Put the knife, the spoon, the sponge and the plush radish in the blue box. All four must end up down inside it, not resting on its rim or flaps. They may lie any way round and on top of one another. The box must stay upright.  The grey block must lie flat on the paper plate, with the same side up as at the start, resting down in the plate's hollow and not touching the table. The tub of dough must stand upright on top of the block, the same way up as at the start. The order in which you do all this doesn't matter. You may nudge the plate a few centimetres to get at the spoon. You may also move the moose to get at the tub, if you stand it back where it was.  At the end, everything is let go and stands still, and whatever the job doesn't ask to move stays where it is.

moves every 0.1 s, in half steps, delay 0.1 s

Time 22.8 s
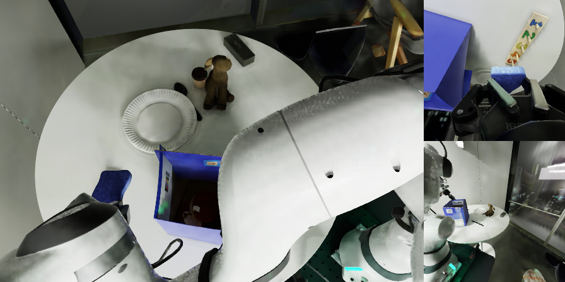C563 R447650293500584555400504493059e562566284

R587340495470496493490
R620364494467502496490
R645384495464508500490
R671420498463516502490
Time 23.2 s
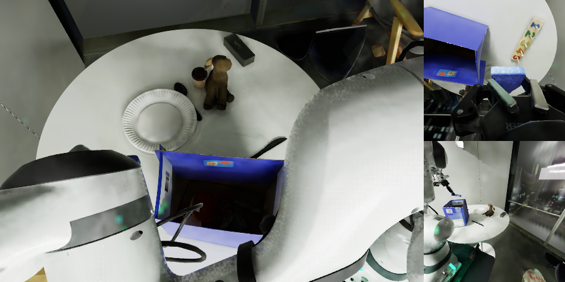C563 R458627293503592540400506493059e576558281

R691450502464520504490
R695478506465524506490
R693498507464528509490
R664510506469524509490
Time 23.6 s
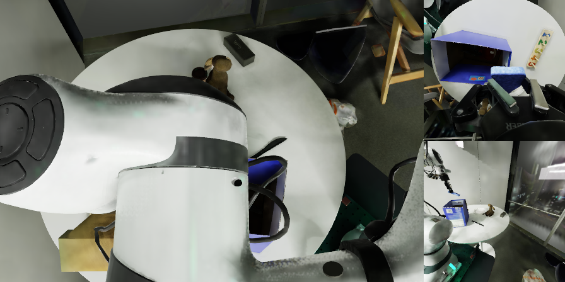C563 R482619292507598520400506504059e597552271

R634518505473520509490
R585514500482512509490
R547510497489506510490
R520502495494502510490
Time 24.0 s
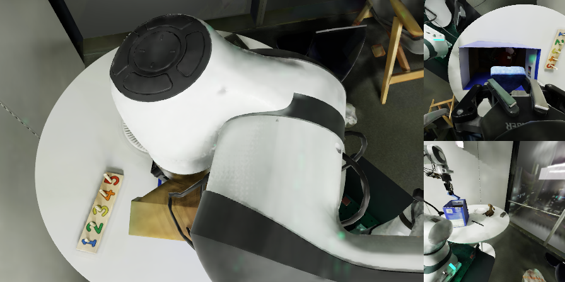C563 R501621293508599508401507514059e612552262

R504498496495498509490
R498496496495498509490
R495494498495498509490
R497494499497498508490
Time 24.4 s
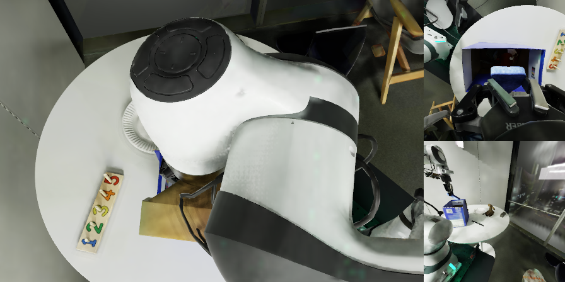C563 R502622293507600507401506514059e615553260

R501494502498498505490
R503496501
hold
hold
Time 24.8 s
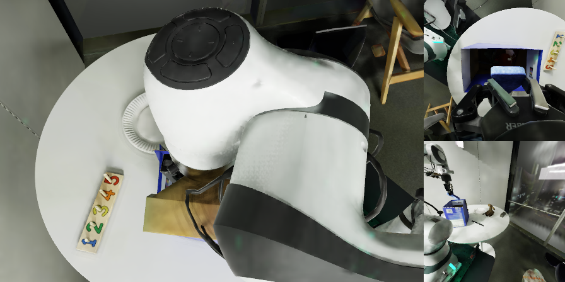C563 R502621293504600505401503514059e616553259

hold
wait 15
R498520501
R501544502
R503580501
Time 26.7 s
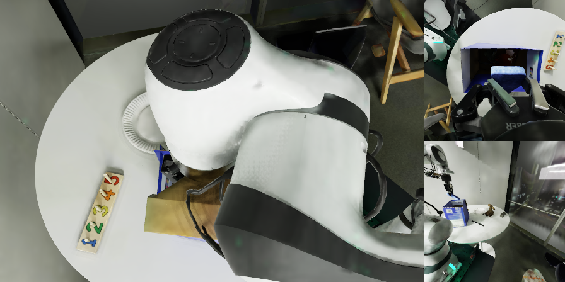C563 R502622293504600505401503513058e616553259

R506608499
R508624498
R510630497
R512630496
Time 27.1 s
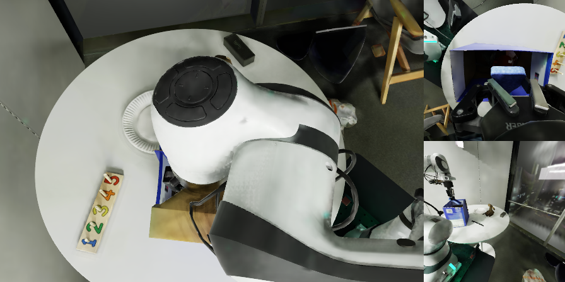C563 R501636293504600505401503512058e614553260

R512628496
R512624496
R510622497
R510604497500506500490
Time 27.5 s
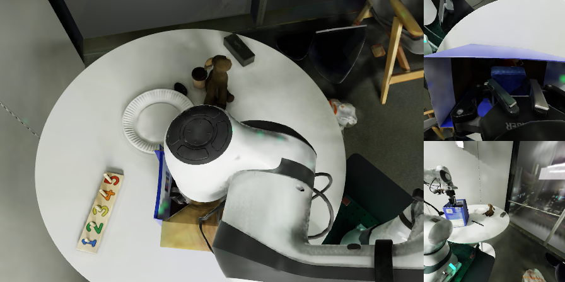C563 R502655293504600505401503511058e610552262

R509586500500506500490
R508552503503506501490
R506526504503506501490
R507510505504506500490
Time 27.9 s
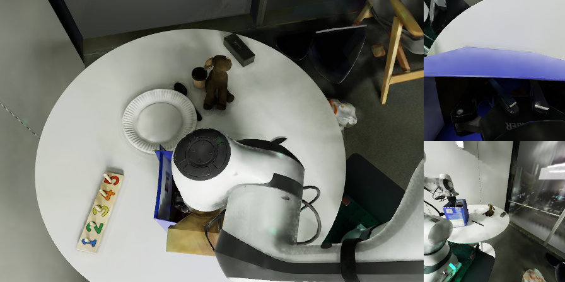C563 R502667292504600503401504511058e606552265

R507504505504506500490
R509502505504504500490
R509502505504504500490
R509502505
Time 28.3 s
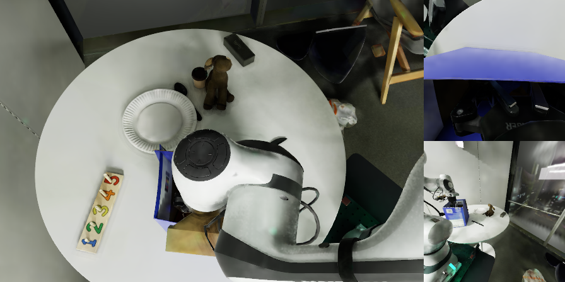C563 R502667292504600503401503512058e606552265

R507502505
R507500505
R504498504
R504496503
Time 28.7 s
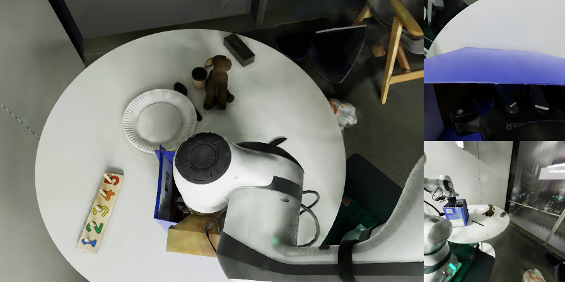C563 R502668293504600504401503514058e606552265

R503496501
hold
hold
hold
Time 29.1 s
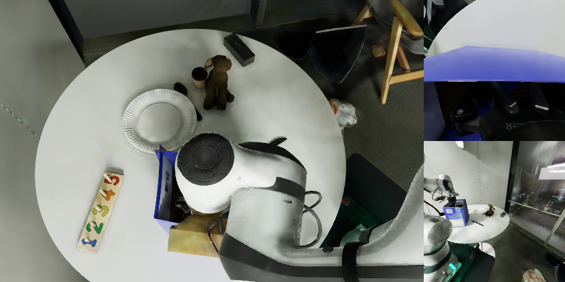C563 R503668293504600505401503514058e607552264

hold
hold
R499500498500500500514
R499500498500500500514
R499500498500500500514
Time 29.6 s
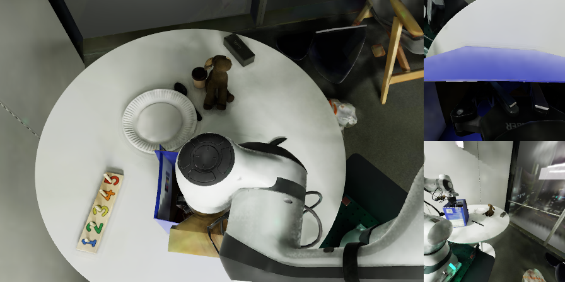C563 R503668293504600505401503514061e607552264

R500500500500500500509
hold
hold
hold
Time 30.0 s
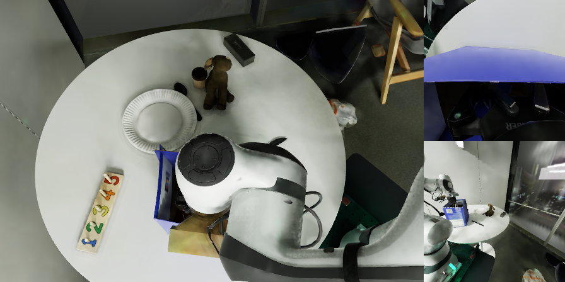C563 R503668293504600505401503514073e607552264

hold
hold
hold
hold
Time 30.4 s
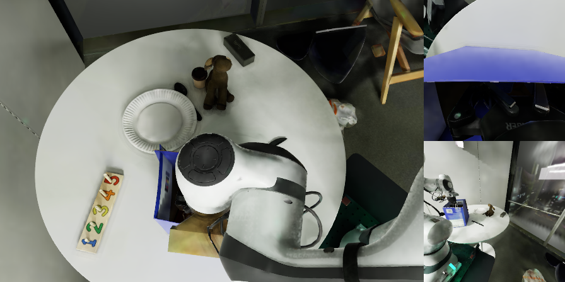C563 R503668293504600505401503514073e607552264

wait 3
R500474500
R498450501
R500408500
R501372497
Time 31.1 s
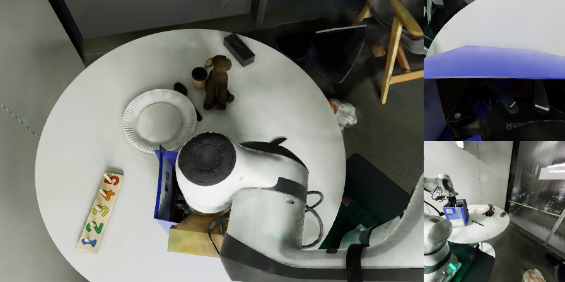C563 R502665293503600506401502514073e608552263

R502352495
R503348492
R507372496493498499500
R510398502490498498500
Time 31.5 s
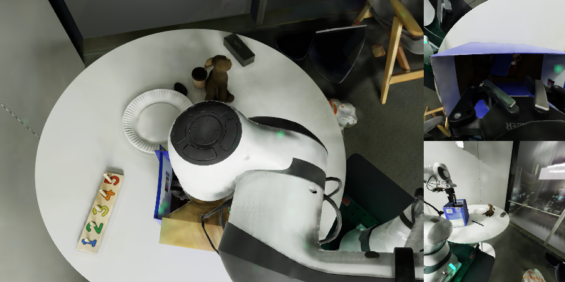C563 R502645294503600509401501516073e614553259

R528426538487506497500
R542444571484514499500
R561462610480522501500
R573474635479528503500
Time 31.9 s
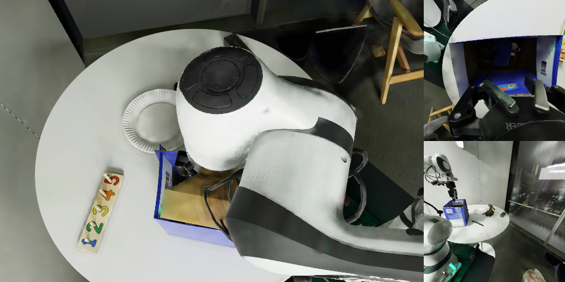C563 R506634302503600507403501523073e618554258

R581500641479534503500
R585526636480538505500
R586566616480542505500
R580596603482544509500
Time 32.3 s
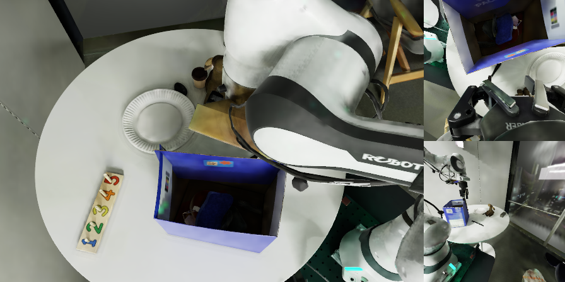C563 R519633325502600500410501543073e618553259

R570626588483546511500
R562644576485548510500
R555658558487548509500
R550668542488548508500
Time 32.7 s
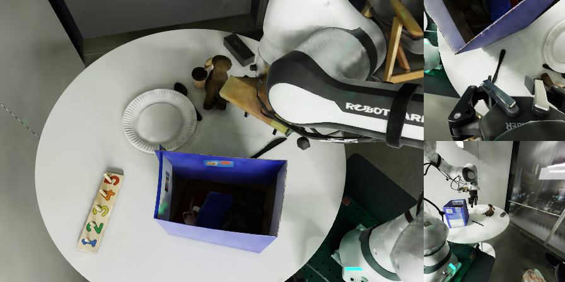C563 R532650340497600495422501563073e615553261

R538670523493542508500
R531670509496536506500
R518644500497526504500
R509620496496516502500
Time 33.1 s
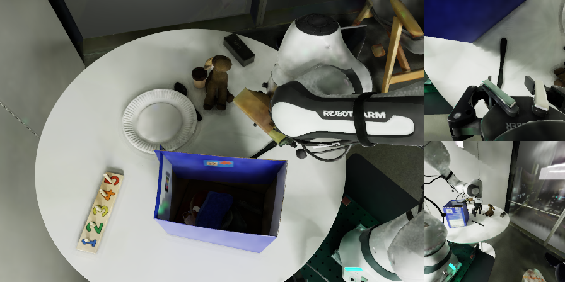C563 R539675345493600494436500577073e610551268

R499574498496510502500
R494540501496506502500
R489516501497504504500
R489506501
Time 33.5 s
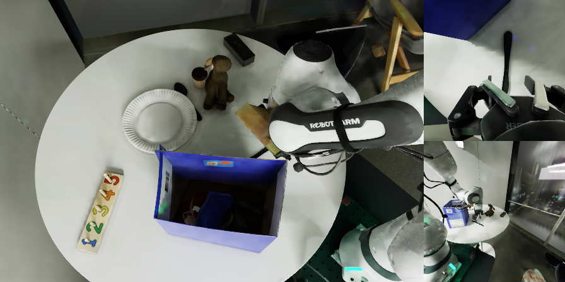C563 R541687345493600494440501580073e606551275

R491504500
R491504500
R493504499
R496504500
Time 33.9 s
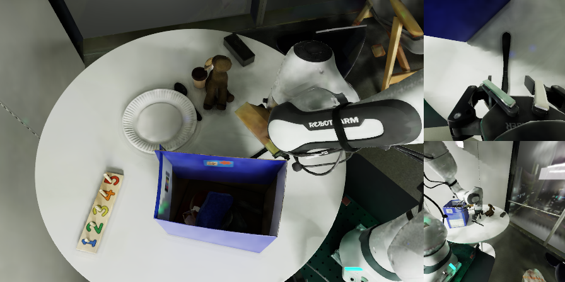C563 R540687345492599494441500581073e605551275

R496504502
R499502503
hold
hold
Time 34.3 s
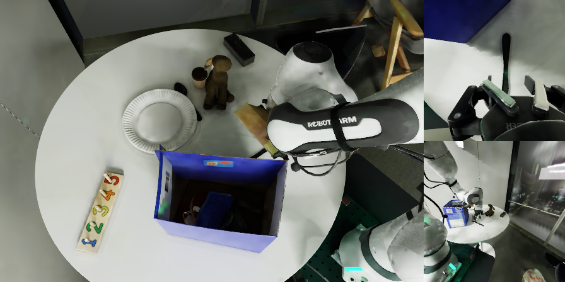C563 R540687344492599493441501581073e605551276

R499498503
hold
hold
hold
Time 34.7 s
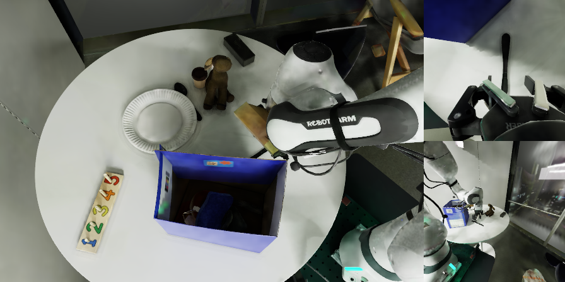C563 R539687345491599493441500581073e605551276

hold
hold
R500506500499500498470
R500512500499500498470
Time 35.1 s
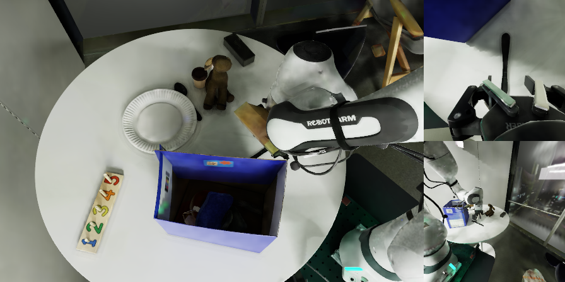C563 R540687345491599493441500580072e605551276

R500514500499500498472
R501518502500500500482
R499520503500500500491
R499518503
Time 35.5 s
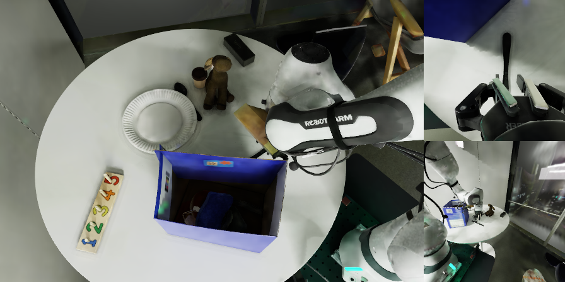C563 R540689345492599493441501580043e604551277

R499520503
R499520503
R499518503
R500520500
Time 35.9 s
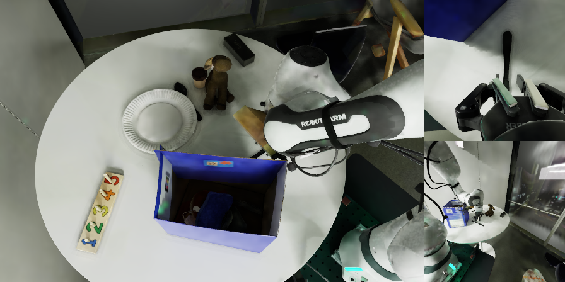C563 R540692345492599492441502580042e602551280

R500520500
R500518500
R500518500
R499516498
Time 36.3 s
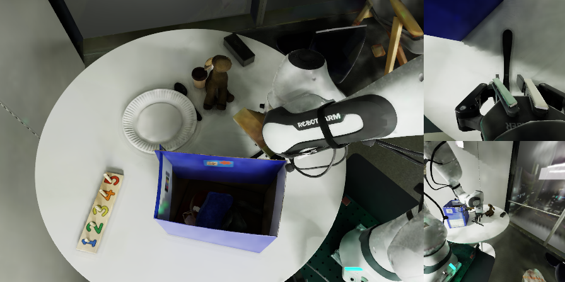C563 R540694345492599492441502580042e601552282

R499514498
R499512498
R501510497
R501508497
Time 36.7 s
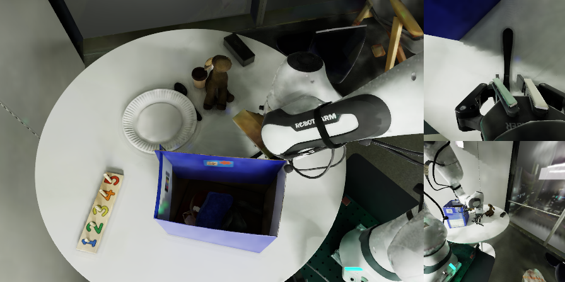C563 R540696345492599492441502580042e599552284

R501508497
R501506497
R501508497
R501508497
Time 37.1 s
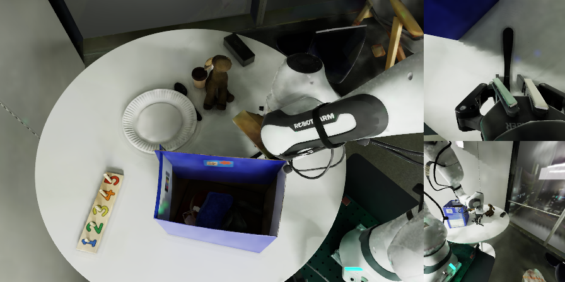C563 R540697345492599492441502580042e599552284

R501510497
R501510497
R502512495
R502512495
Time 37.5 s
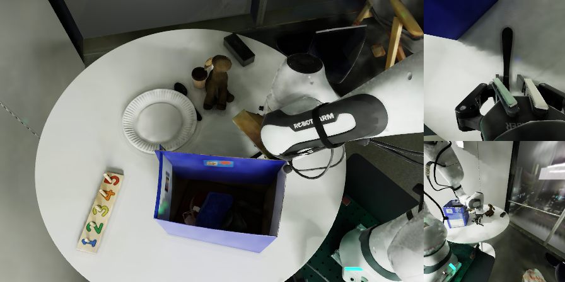C563 R539697346492599492441501581042e599552285

R502512495
R502512495
R504512494
R500500500
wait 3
R500500500500500500460
R500500500500500500460
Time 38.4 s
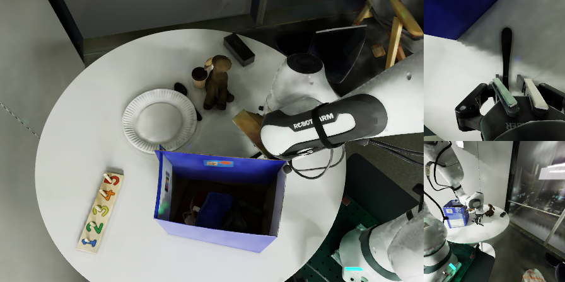C563 R539697346492599493441501581041e599552285

R500500500500500500460
R503502496500500500470
R504502496499500498479
R504502496499500498486
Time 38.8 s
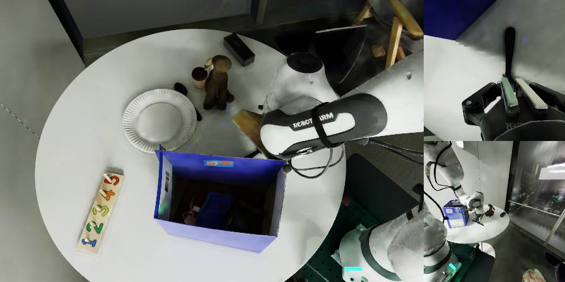C563 R539697346491599493441500581014e599552285

R504502496499500498486
R504504496499500498486
R504480496
R504456496
R501412506497488499490
R494368525496478500490
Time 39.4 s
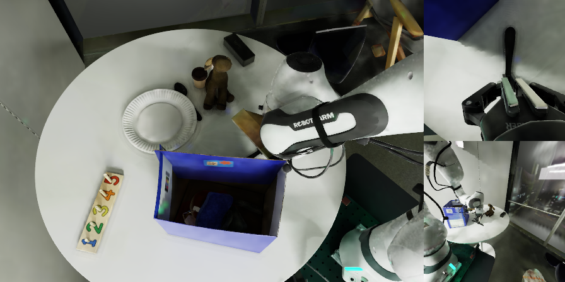C563 R539696345492599492440502580014e600552284

R486328545496458502490
R481308556496444504490
R475304548496432506490
R471308537498424505490
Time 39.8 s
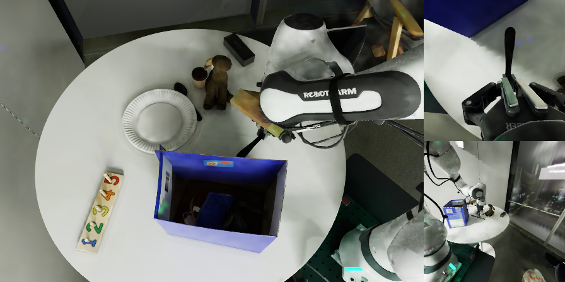C563 R537675350494599486425505566014e605551277

R462316514500416504490
R456320497500410504490
R448334472501408506490
R447344455503408505490
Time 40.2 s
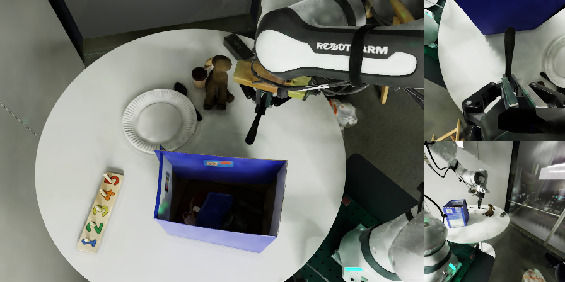C563 R531650351498598482404503528014e607551274

R443370425505408506490
R441390402507408505490
R439420376509412505490
R442440359511418504490
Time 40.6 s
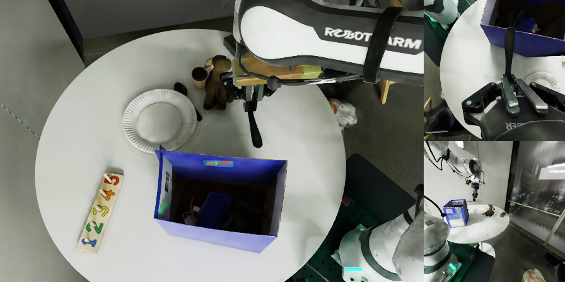C563 R521633339502598483402499482014e609551272

R445462351513422503490
R448476349512424501490
R454496358512426501490
R459512366512428501490
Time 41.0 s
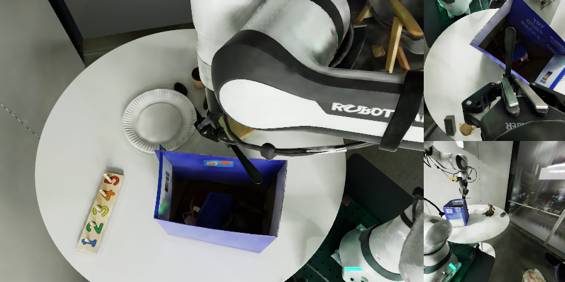C563 R510629316508599488417499444014e611551268

R470522394512440501490
R473524422510450502490
R481514462509468505490
R487504491505482506490
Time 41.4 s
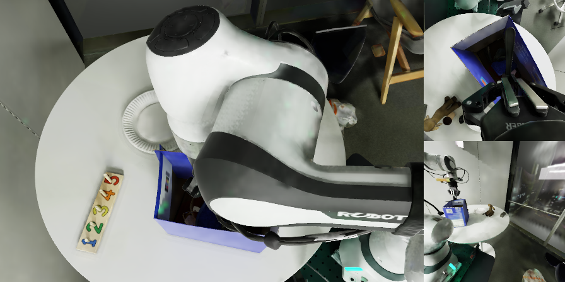C563 R505633297513599494438503422014e611552267

R491496509505492506490
R493492512505496506490
R493492512505498506490
R492492511505498506490
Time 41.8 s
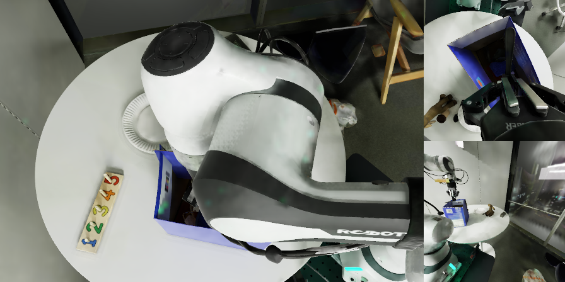C563 R505634296513599495442503419014e611552267

R495492509
R498494505
R501494502
R504494498
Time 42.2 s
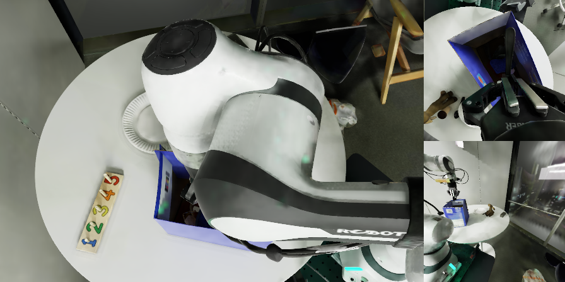C563 R504633297511599496442503419014e611552267

R504496498
R504498498
R504502498
R503502496
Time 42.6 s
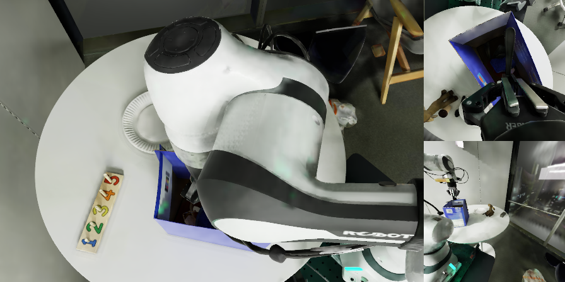C563 R504632297510599497442503419014e612552266

R501502497
hold
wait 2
R498520501
R497542499497500499490
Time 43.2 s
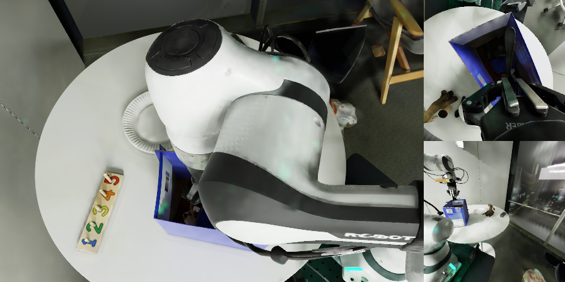C563 R504633297510599497442504418014e612552266

R497574499
R496598497
R496614496
R495620494
